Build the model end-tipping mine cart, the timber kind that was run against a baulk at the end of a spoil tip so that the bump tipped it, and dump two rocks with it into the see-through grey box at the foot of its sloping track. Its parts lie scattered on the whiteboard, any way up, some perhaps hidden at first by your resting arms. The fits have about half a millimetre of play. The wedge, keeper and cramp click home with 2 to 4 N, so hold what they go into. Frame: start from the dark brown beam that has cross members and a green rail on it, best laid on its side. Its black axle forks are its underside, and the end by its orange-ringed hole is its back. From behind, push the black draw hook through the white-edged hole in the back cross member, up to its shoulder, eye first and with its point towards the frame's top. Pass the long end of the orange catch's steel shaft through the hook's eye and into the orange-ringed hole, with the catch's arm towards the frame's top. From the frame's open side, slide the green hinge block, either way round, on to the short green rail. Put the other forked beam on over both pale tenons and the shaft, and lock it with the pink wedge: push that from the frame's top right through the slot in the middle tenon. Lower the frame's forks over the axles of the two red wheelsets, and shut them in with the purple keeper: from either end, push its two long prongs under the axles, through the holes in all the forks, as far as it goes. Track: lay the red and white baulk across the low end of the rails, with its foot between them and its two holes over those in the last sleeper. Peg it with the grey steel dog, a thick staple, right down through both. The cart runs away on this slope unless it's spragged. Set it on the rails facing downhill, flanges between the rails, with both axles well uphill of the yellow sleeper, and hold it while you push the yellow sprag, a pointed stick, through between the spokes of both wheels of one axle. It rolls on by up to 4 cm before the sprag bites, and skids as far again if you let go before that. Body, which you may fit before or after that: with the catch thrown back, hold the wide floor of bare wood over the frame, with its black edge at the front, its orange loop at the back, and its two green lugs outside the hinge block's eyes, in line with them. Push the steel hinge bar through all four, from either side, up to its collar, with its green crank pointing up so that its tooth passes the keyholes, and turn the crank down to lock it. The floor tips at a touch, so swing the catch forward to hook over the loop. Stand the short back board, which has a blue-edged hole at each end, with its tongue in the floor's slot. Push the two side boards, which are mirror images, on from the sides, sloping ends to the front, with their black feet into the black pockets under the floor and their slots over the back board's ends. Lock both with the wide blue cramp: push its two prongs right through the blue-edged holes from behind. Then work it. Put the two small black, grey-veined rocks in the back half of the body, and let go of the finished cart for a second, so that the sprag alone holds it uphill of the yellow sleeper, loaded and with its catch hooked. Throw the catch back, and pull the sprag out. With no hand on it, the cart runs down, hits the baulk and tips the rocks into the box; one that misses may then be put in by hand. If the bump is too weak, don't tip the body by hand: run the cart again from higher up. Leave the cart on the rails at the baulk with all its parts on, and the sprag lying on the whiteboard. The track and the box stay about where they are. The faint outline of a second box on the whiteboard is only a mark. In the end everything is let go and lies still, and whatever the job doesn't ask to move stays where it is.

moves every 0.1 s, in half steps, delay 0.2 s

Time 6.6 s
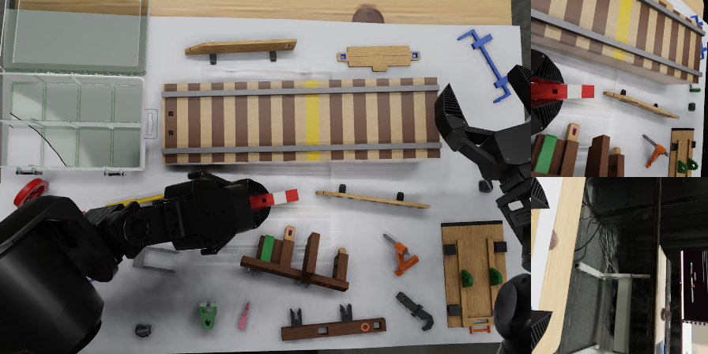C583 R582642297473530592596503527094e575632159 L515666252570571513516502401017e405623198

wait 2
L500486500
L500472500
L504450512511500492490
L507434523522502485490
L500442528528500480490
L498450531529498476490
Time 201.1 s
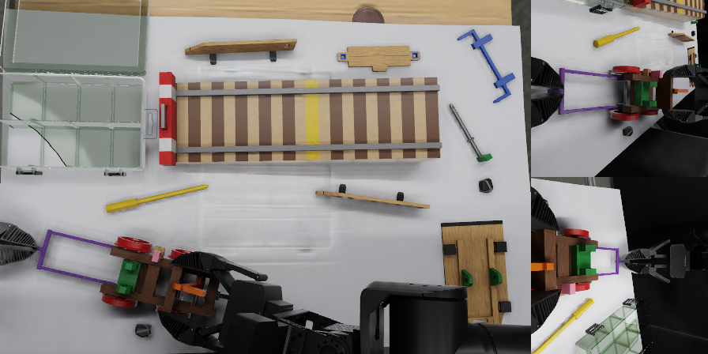C583 R482657225417551521525501597060e615602202 L435668236582553479475500403004e372582192

hold
hold
hold
hold
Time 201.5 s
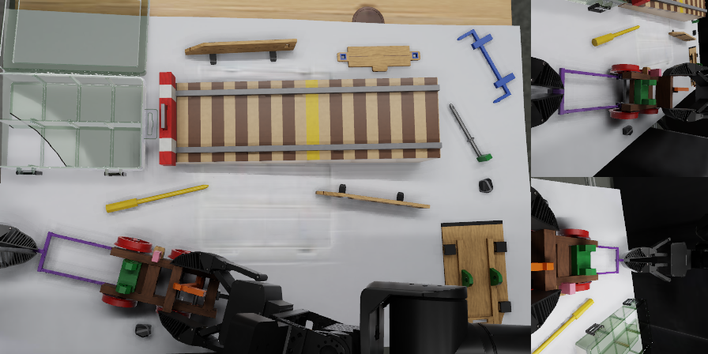C583 R482657225417551521525501597060e615602202 L436668236582554479475500403005e371581191

L502500502
hold
L506500499
L508500499
L510498497
L514498496
L512498496
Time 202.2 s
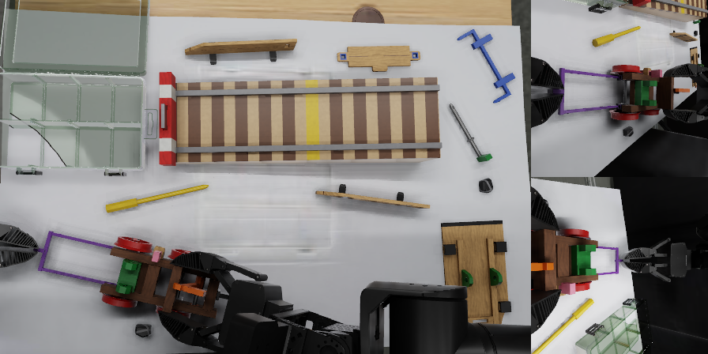C583 R482657225417551521525501597060e615602202 L436668236581554480476500403004e371581191

L512498496
L512498496
L512498496
L512498496
L512498496
L512498496
L512498496
L512498496
L512498496
L512498496
L512498496
L512498496
L506498497
L500498498
L496498501
L490500501
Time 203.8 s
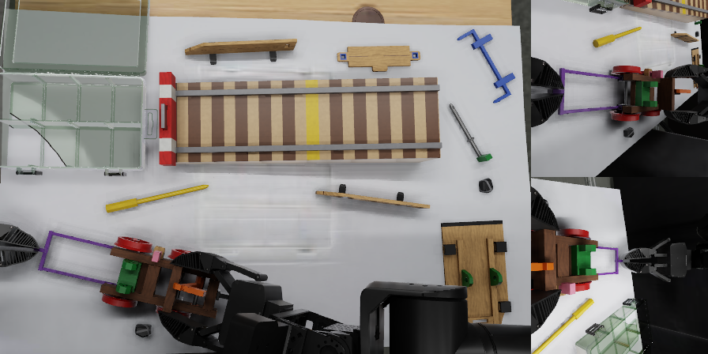C583 R482657225417551521525501597060e615602202 L436668236582554480476500403004e371581191

L494502499
L502502498
L504500497
hold
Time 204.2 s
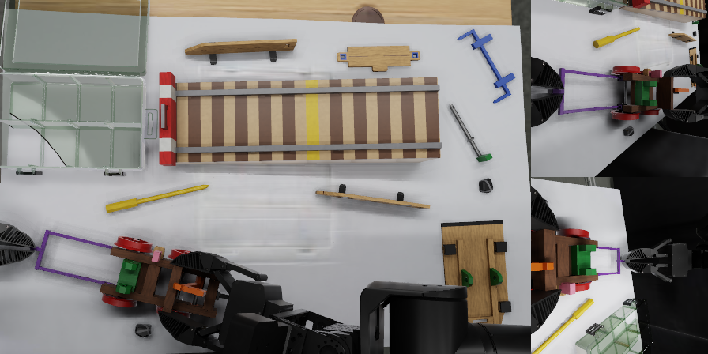C583 R482657225417551521525501597060e615602202 L435667237582554479475500403004e372581191

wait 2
L502502498
hold
L504502497
L508502497
L507500495
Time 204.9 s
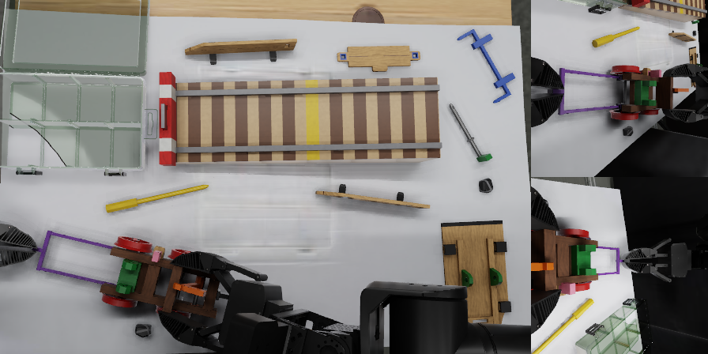C583 R482657225417551521525501597060e615602202 L435668236582554479475500403004e371581191

L507500495
L509500495
L513500494
L511500494
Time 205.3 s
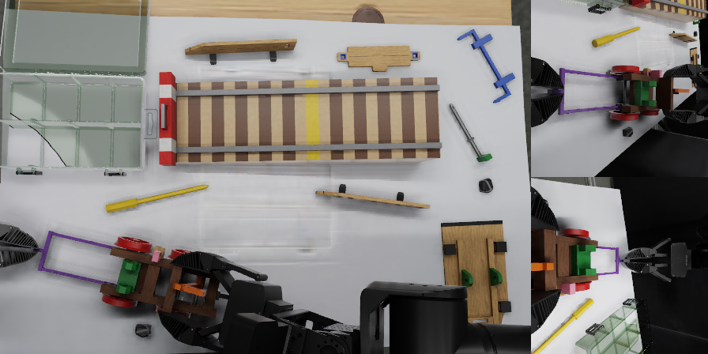C583 R482657225417551521525501597060e615602202 L436668236582554480476500403004e371581191

L508500497
hold
hold
hold
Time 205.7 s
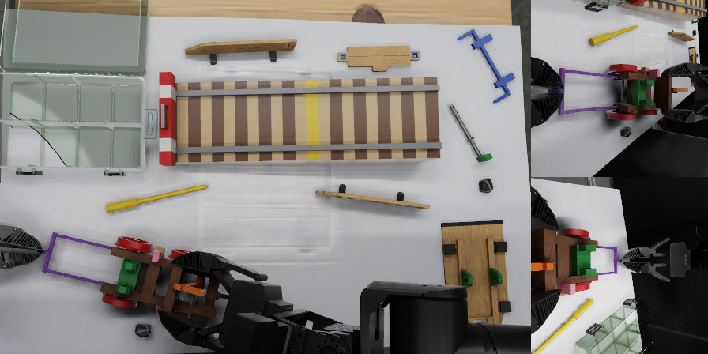C583 R482657225417551521525501597060e615602202 L437668236582554479476500403004e371581191

L504500499500500502496
L516500496
L525498494
L531498492
L531498492
L531498492
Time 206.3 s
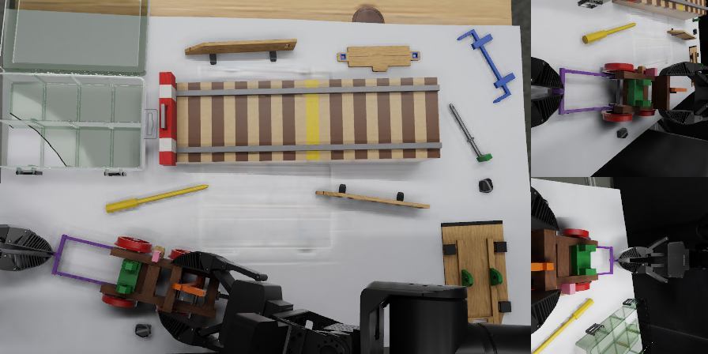C583 R482657225417551521525501597060e615602202 L442668234581555479476500403004e371580191

L531498492
L531498492
L529498492
L518498496
